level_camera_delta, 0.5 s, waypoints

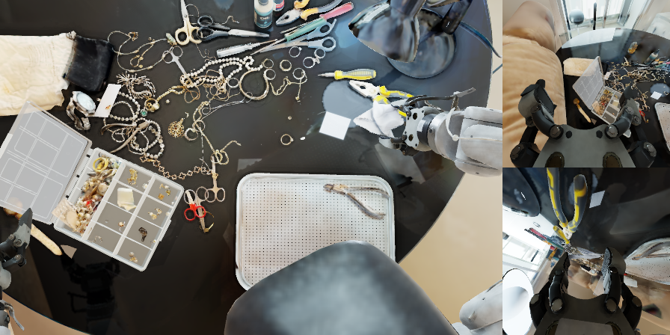R 272 1165 312, -38 85 36, -14 33 -93, 62. L -397 927 106, -16 27 95, 99 0 16, 121. Camera 1238, 0 98 19, 100 0 0

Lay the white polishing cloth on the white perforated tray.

R373509348501513498493
